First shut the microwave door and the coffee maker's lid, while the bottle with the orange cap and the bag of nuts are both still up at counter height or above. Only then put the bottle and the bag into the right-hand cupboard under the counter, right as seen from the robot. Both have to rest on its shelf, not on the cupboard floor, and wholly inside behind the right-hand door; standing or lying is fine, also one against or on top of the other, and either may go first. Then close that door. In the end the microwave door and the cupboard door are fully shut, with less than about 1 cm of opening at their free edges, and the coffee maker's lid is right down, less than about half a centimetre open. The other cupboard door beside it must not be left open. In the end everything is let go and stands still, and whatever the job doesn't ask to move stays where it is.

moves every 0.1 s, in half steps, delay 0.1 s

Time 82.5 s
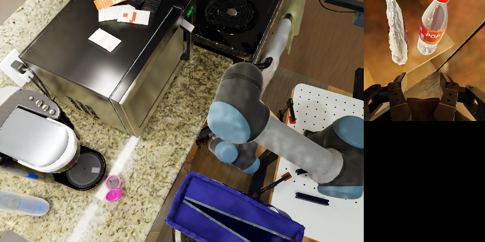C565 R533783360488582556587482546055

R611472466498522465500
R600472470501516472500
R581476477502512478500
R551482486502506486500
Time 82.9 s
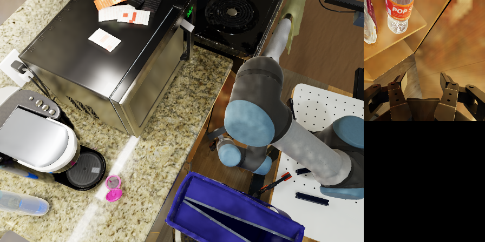C565 R552778354510583555587466536055

R523490494501504494500
R504498499
hold
hold
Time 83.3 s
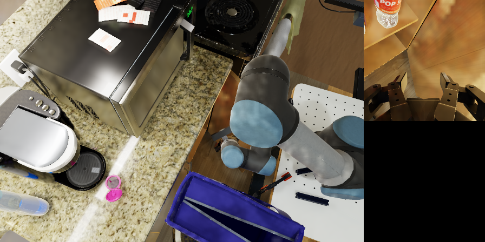C565 R555777354513582555586463534055

hold
R504464501491492503491
R506430501481482503491
R510392502471474505480
R510386502466472507489
R515378507466472509478
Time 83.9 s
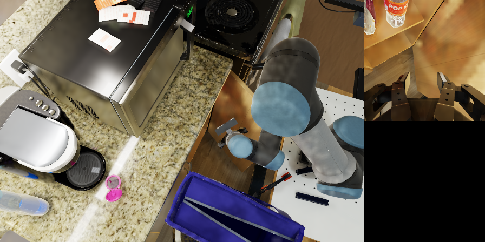C565 R556761354504590543582472550035

R518378511466472507488
R528384529469476505480
R537388545471478503491
R550404567478484500488
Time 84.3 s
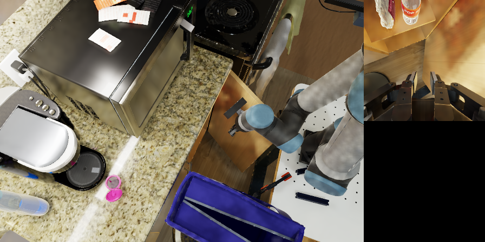C565 R561740358496597524573486567016

R556414578482486499500
R561426587484490497492
R560426591486490498500
R560426593486490498492
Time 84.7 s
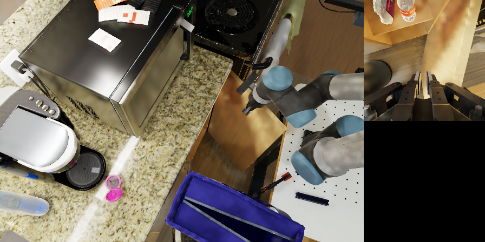C565 R572726372496599513568493573008

R559426595488490498500
R559426595486490498492
R562426593486490498500
R539450561492494499500
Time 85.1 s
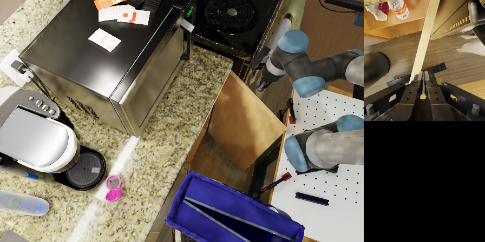C565 R583714388497600503563499578001

R517476529
R497498504
hold
hold
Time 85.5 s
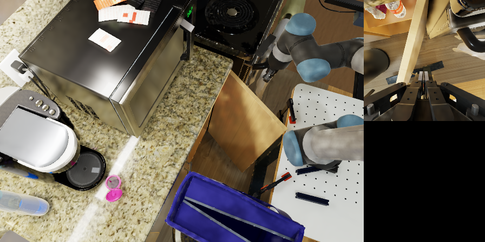C565 R585711391497600502562500579001

hold
R500510502
R500522502
R498532500
R498536498
R499534496
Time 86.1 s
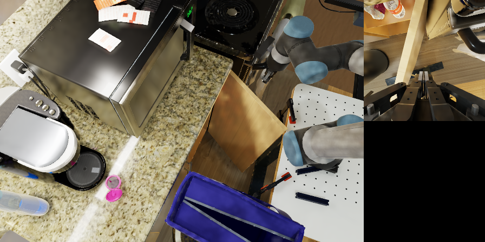C565 R584715392497600503562499579001

R501534496
R501534496
R501536496
R501536494
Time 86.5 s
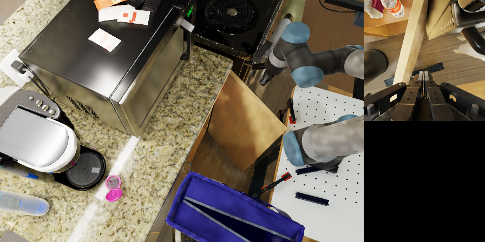C565 R584721392497600503562499579001

R499536494
R499538494
R499526496
R501526494
